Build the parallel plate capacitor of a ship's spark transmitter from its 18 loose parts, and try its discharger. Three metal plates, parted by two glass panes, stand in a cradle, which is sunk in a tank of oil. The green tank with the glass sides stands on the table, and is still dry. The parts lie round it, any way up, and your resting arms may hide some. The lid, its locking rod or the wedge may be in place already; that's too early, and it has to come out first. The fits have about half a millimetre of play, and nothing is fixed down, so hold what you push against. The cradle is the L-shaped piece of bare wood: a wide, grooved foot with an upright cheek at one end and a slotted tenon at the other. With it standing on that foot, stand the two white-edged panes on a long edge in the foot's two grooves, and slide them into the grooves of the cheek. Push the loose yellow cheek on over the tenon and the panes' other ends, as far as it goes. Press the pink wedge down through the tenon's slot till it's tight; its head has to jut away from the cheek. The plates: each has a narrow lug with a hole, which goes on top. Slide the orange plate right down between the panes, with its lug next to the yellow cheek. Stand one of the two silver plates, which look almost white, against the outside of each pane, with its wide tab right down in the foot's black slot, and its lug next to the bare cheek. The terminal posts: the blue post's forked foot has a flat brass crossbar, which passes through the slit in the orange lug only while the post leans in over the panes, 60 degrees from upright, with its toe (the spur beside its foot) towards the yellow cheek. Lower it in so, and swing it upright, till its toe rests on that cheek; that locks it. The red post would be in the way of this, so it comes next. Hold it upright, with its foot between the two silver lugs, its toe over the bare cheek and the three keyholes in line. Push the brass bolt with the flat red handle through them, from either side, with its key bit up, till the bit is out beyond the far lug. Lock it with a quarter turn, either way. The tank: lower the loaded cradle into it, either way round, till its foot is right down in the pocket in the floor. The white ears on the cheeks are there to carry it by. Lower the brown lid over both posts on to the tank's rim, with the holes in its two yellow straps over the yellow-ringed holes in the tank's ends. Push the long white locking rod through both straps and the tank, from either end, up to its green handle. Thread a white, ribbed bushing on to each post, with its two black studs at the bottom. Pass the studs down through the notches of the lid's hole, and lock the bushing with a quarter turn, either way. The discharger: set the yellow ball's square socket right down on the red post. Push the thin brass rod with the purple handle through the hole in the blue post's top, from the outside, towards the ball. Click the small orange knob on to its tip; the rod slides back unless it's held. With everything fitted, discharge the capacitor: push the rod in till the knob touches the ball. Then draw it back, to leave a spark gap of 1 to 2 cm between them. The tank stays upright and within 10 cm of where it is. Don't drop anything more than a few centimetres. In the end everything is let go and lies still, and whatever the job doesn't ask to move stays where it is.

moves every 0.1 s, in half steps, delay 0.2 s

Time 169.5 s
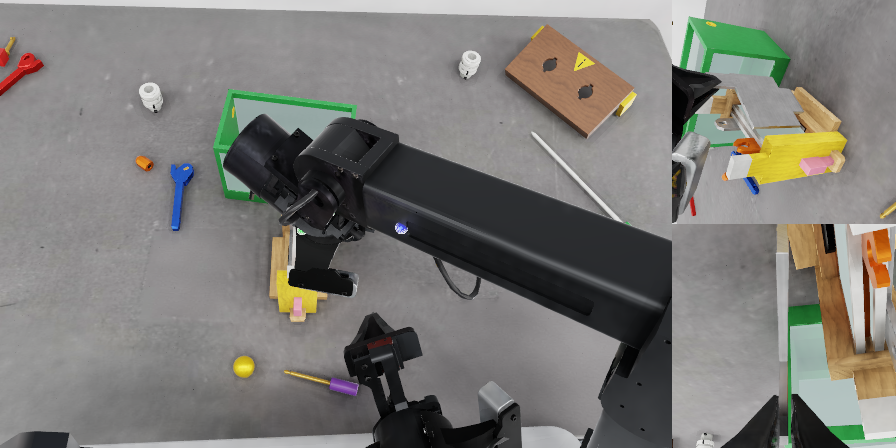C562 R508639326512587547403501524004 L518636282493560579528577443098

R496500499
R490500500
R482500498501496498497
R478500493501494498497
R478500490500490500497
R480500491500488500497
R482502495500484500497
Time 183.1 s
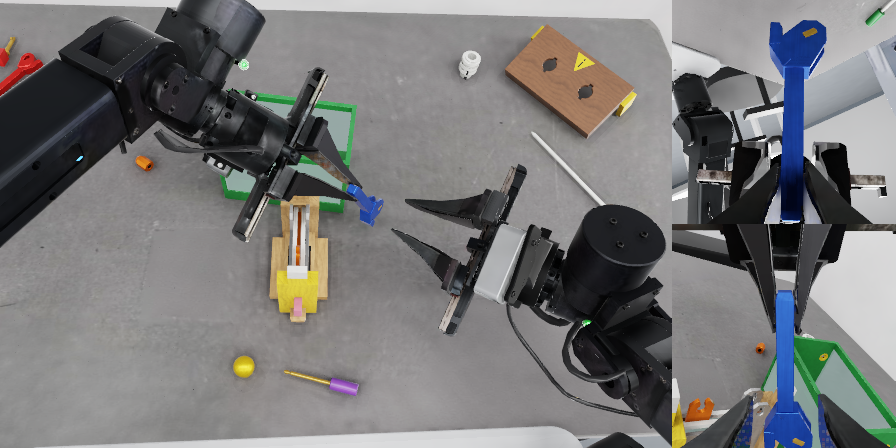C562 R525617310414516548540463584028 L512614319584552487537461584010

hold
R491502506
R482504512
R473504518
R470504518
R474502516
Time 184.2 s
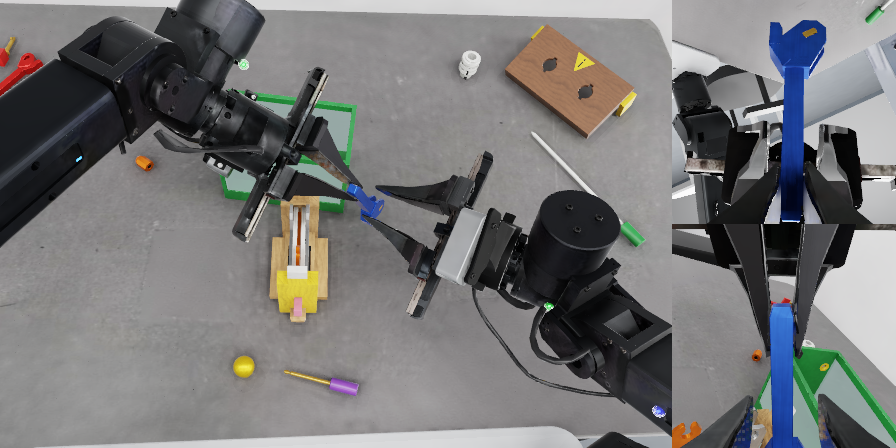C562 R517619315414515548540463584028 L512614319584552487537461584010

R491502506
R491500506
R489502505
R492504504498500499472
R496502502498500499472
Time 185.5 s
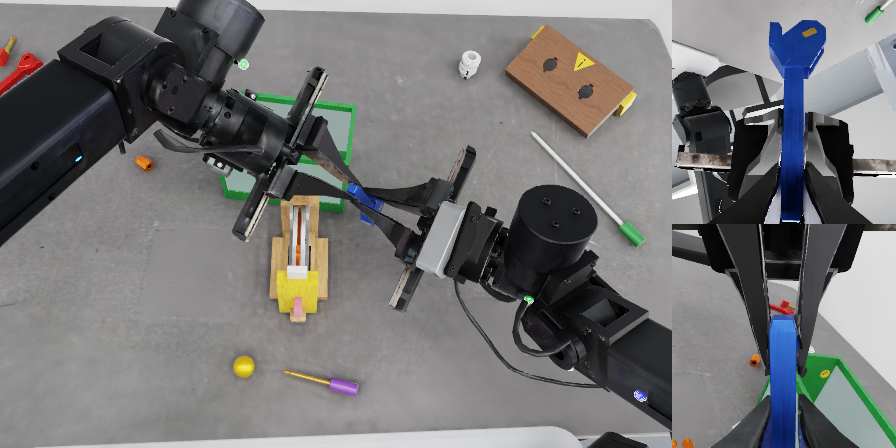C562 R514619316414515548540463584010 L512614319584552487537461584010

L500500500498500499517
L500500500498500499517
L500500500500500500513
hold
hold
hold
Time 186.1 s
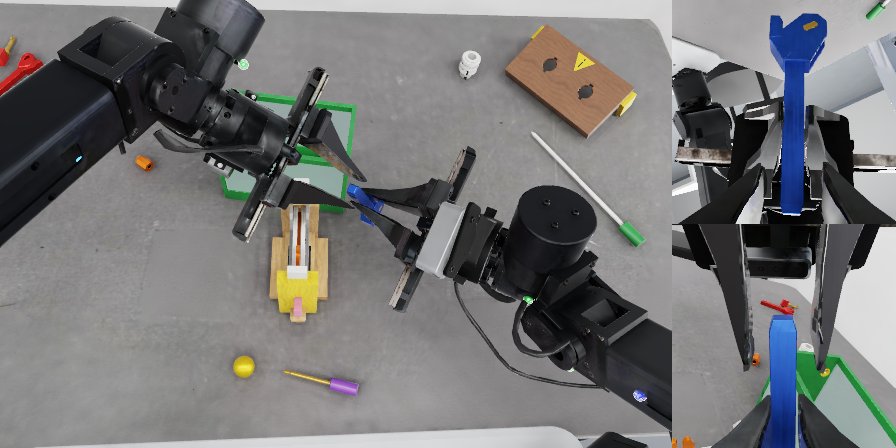C562 R514620316414515548541463584010 L512614318585551486537461584026

hold
L492498504
L485492504
L466484508502502504500
L451478508505502506500
L435488499519504515519
L428500492529506525519
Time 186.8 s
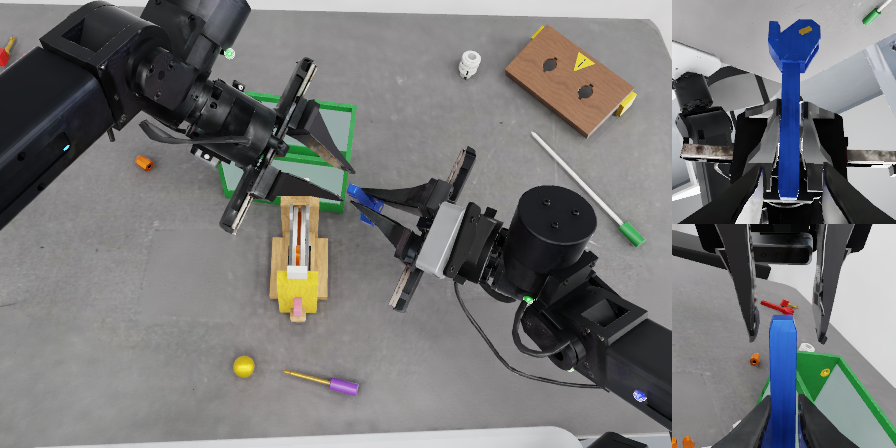C562 R514620316414515548541463584010 L507611320584553488538460584026

R496502502491496503492 L424516484543508539527
R492504502481494506492 L422532483554510549518
R482508502461490514492 L428538485554510549517
R477512506446486522492 L436536490549510546509
R470514508430482527492 L456524497538508533505
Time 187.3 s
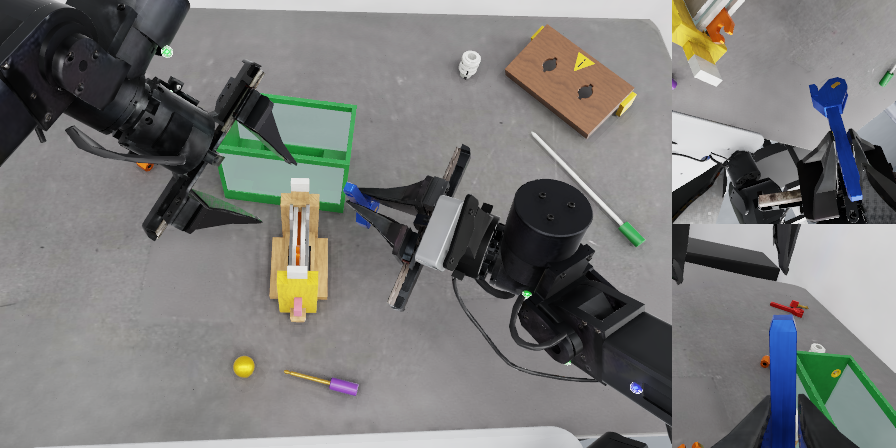C562 R512620317412517544539474589010 L490615316564577505556449566065

R466514508421480531492 L470514501527506524500
R464512507417480533492 L483506503515502513500
R467510506417478533492 L492502504507502505500
R467508506417478533492
R467506509420480532492
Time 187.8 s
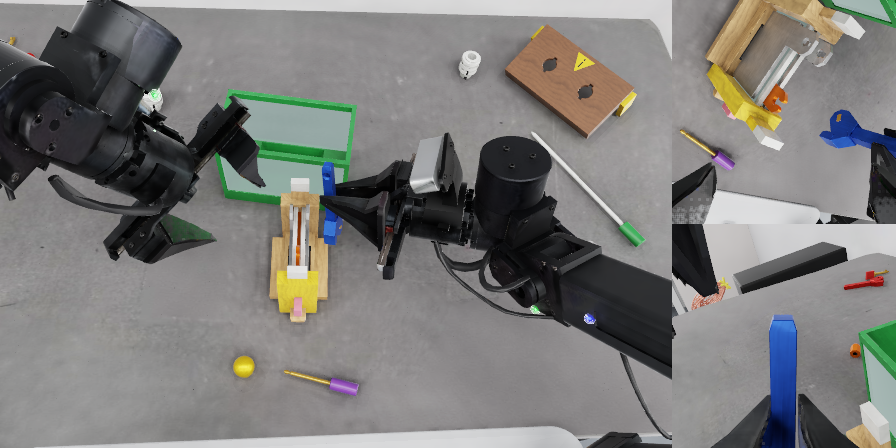C562 R505624322403515520524539589010 L484618315551584518566448554069

R471510507428482528492
R477512506437484525492
R484516501456486518492
R490518500469490513492
R496514499485494507492
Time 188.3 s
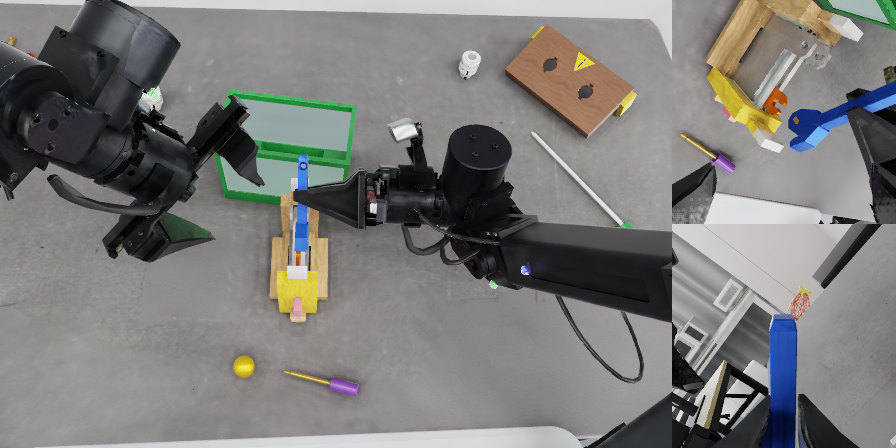C562 R499629326400501502502583556010 L484618315551584518567448553069

R497512501495498504492
R500508500
R500506500
R501504498
R501504498
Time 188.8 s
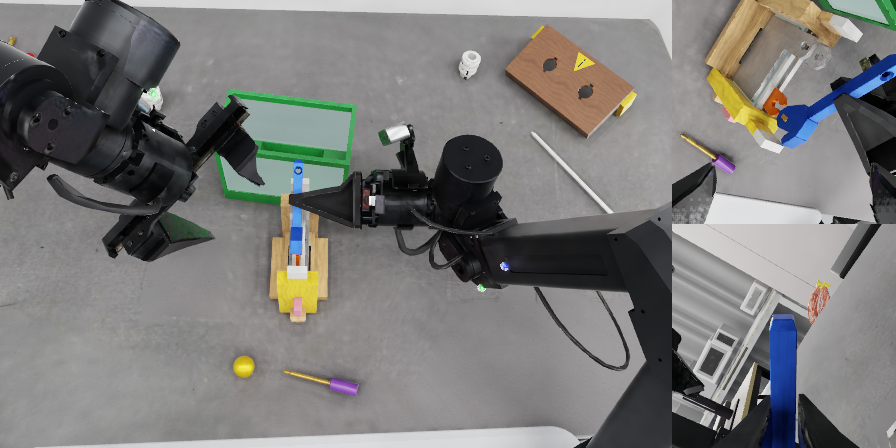C562 R499631326400498500498586551010 L484618315551584518567448553069

R501504498
R501504498
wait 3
R499504502
R501506503502500497492
R501506503
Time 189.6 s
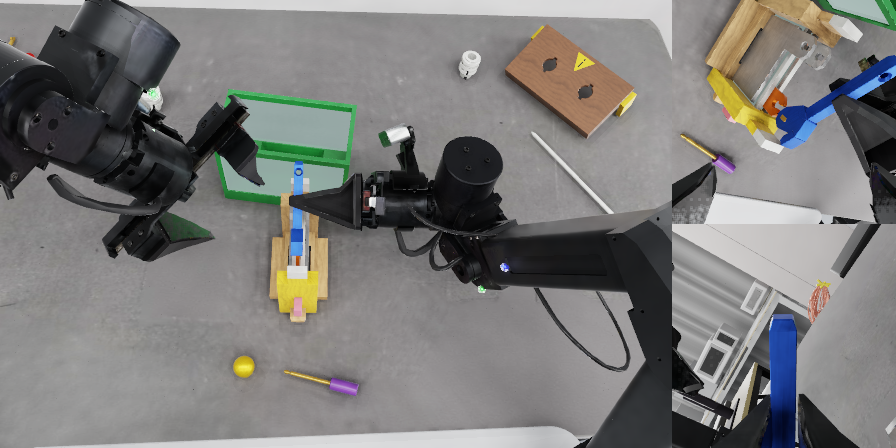C562 R499632326400498500498586550010 L484618315551584518567448553069

R501506503502498497492
R501502503
R502504501
R500508500
R500510500
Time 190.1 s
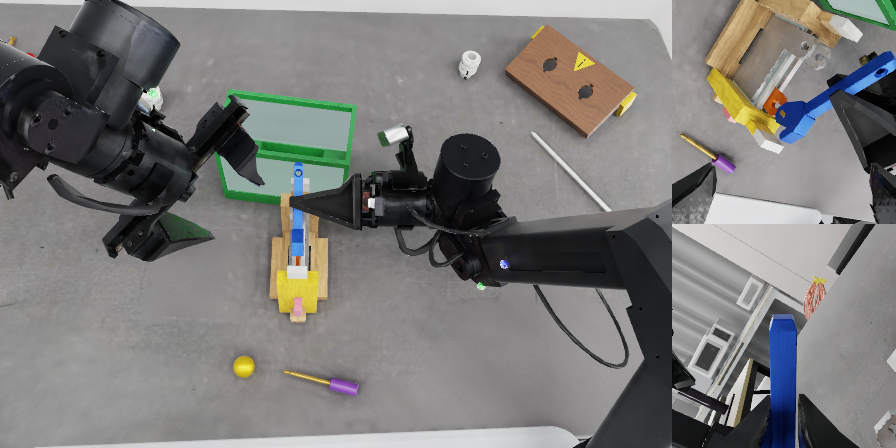C562 R499633326400500499499586552010 L484618315551584518567448553069

R500510500
R500508500
R500508500
R500510500
R500510500
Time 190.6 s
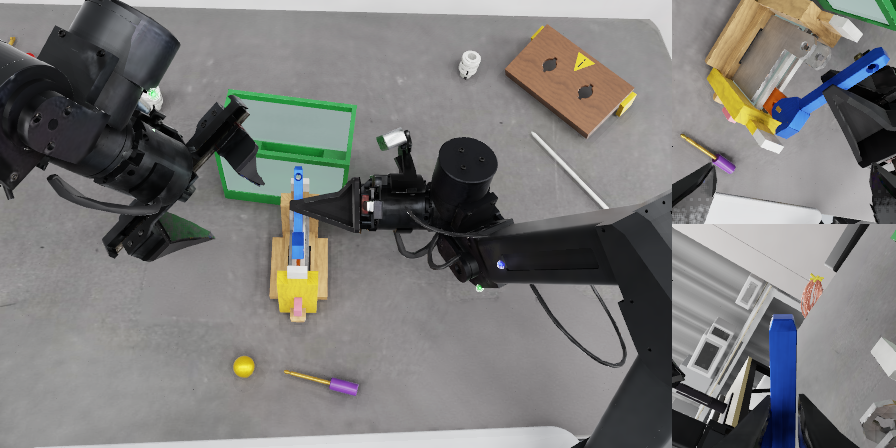C562 R499635326400500499500586551010 L484618315551584518567448553069

R500510500
R500512500
R500512500
R502510501
R502506501
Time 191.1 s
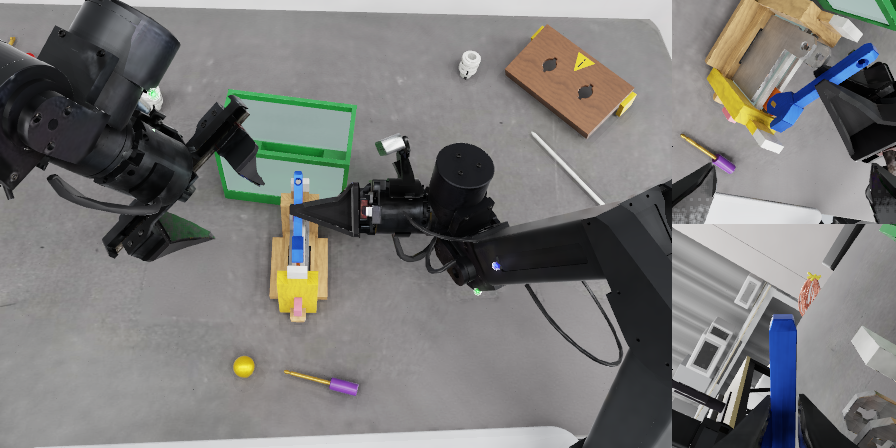C562 R499638326400500499500586551010 L484618315551584518567448553069

R500504500
R499504502
R499504502
R501504503
R501504503
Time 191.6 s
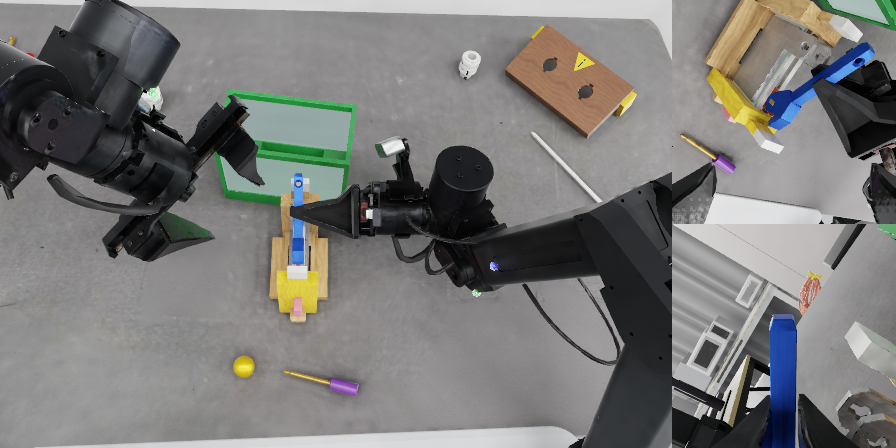C562 R499638326400499499499585552010 L484618315551584518567448553069

R499504502
R500504500
R502504501
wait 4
R500502500504502498492
R499500497508502498492
R501498496517502500492
R500494493524502500492
R500492490533502498492
R501492488537502499492
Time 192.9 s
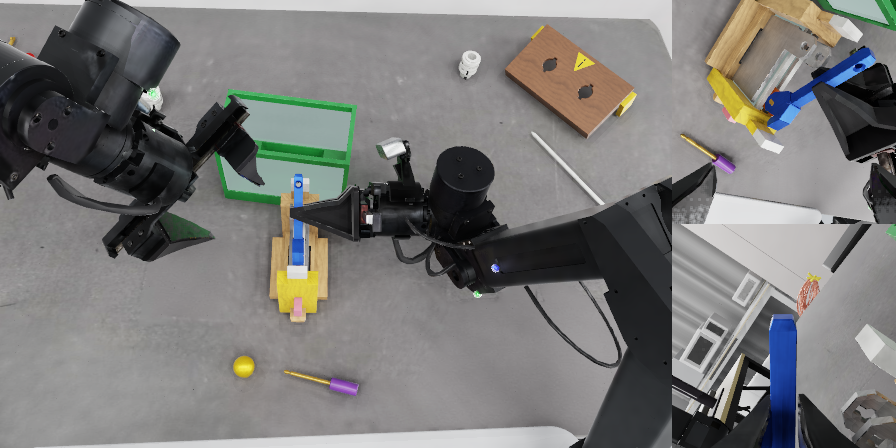C562 R499637325400499499499580560010 L484618315551584518567448553069

R499492487542500499492
R500492486542500499492
R500492486542502499492
R500494486540502498492
R499496484540502498492
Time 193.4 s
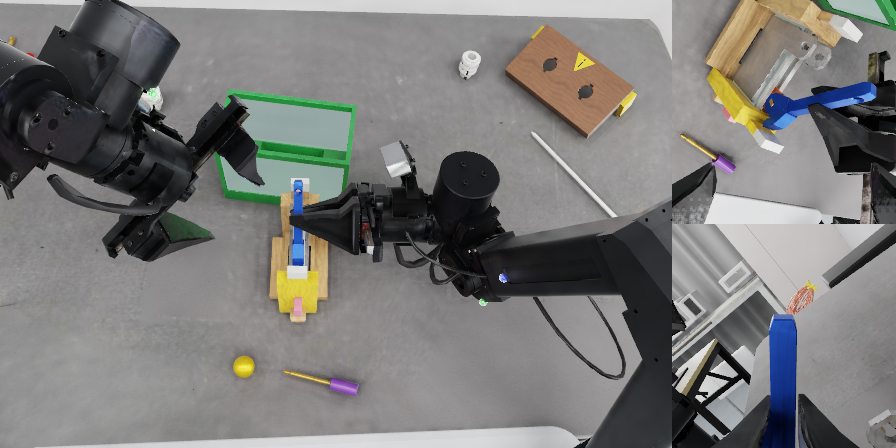C562 R499635321400500499499557582010 L484618315551584518567448553070

R499496484540502498492
R499498484542502499492
R500498483540502498492
R500500486540502498492
R500500486537502499492
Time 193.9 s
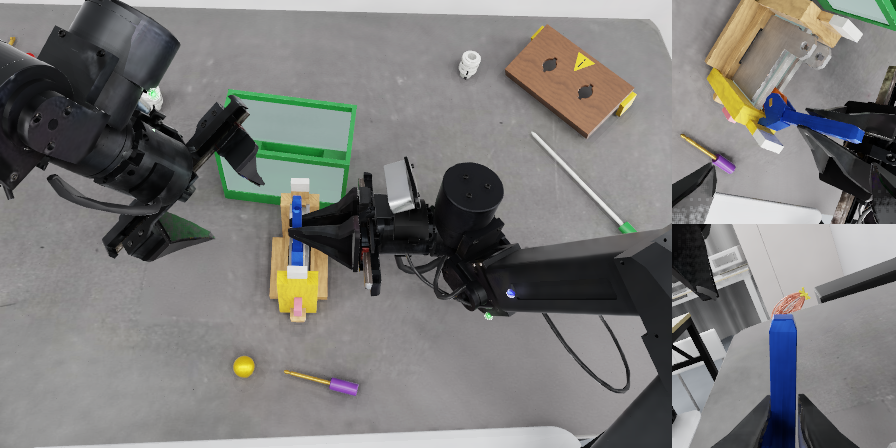C562 R499633316400500500500527596010 L484618315551584518567448553070

R500500490524502500492
R500500493522502500492
R501502491523502499492
R500502493520502499492
R499500494513502499492
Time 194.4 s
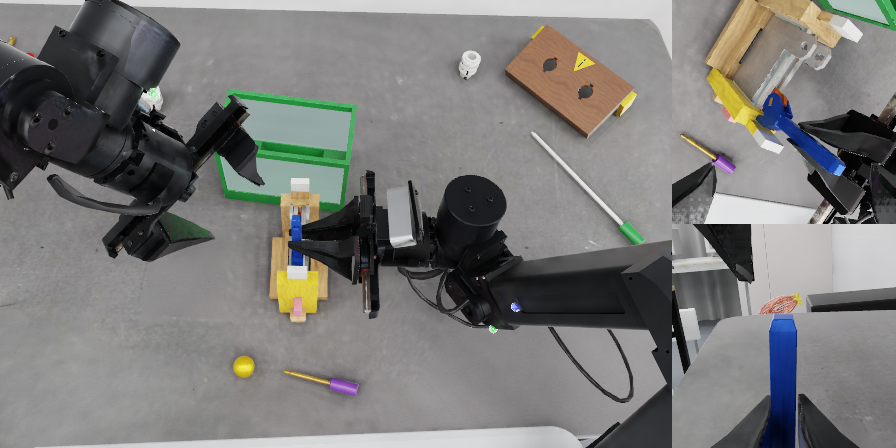C562 R499634313400500500500502600010 L484618315551584518567448553070

hold
hold
hold
hold
R501500503498500499514
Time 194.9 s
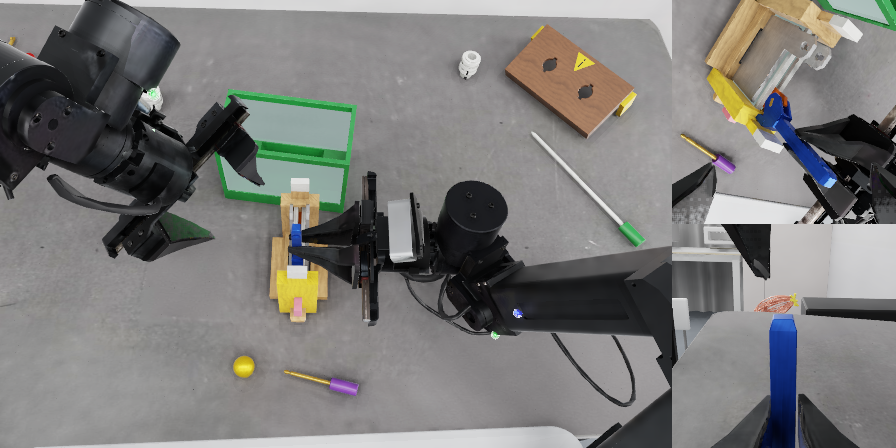C562 R499634312400500500500496600010 L484618315551584518567448553070

R501502503498500499511
R500498500500500500507
R499490494
R499490497505496503500
R499492497
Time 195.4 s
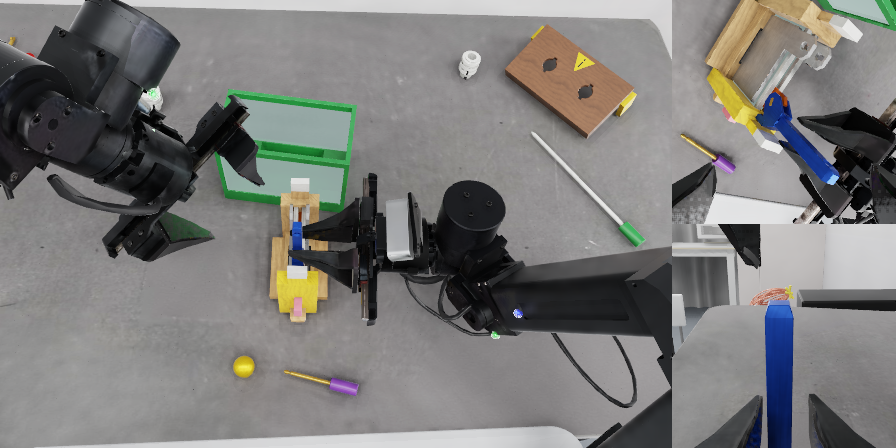C562 R499635313400502502502498600019 L484618315551584518567448553070

R505492496 L490506510502500504492
R511494498 L480512522506500509492
R530488499 L457524545513502516481
R544486496 L439532565517506521484
R542488495 L419544583522508527477
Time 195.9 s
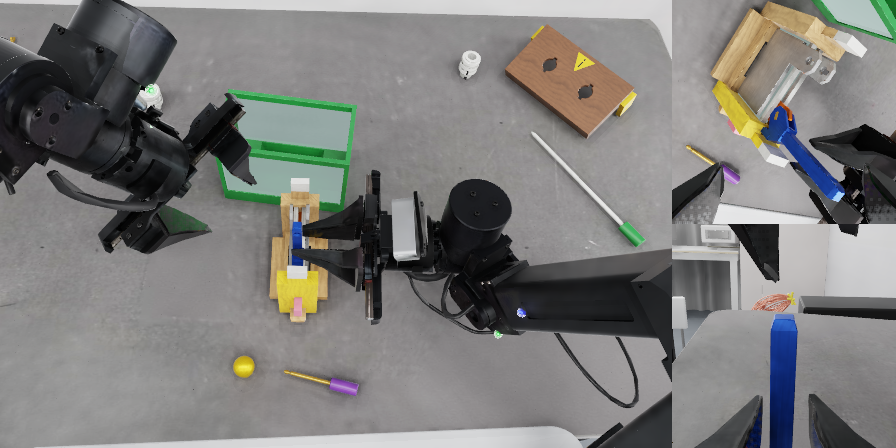C562 R501633312400500501501496600019 L480621319548585521569449551055

R533492494 L409550590525510531484
R518496495 L404550597525512534489
R505500496 L405548600525512534500
L405548600527512535500
L405548600527512535500
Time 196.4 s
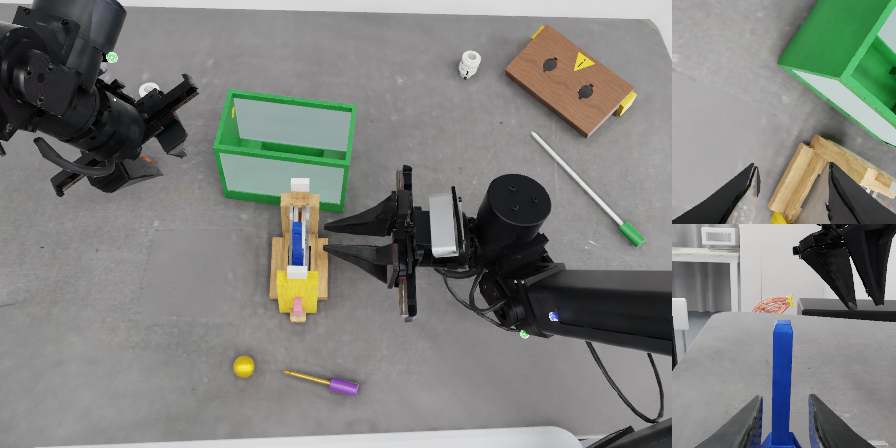C562 R508630312400500501501496600019 L459633341528590534583460539030

L407546601527512535500
L405546603528512534500
L405544603528512534500
L404544604527510535500
L407542604527510535500
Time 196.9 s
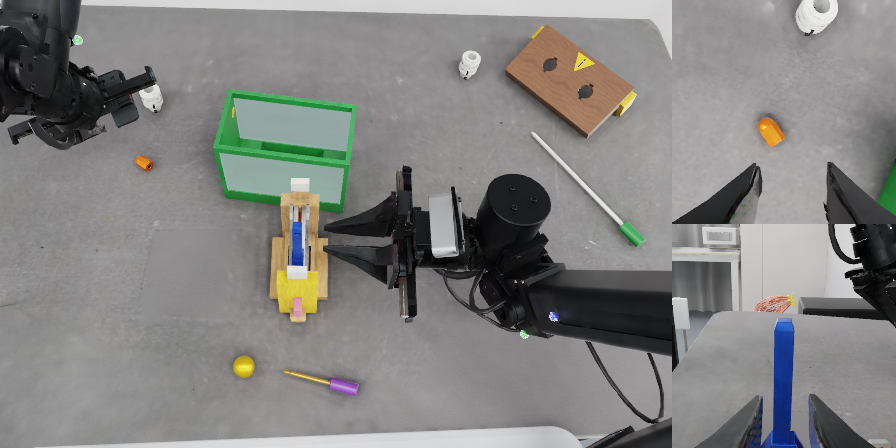C562 R508631312400500501501496600019 L435646363507586550594477526030

L407542604528510534500
L405538607528510534500
L404534609530510535500
L414530597526510533500
L425526584524510529500
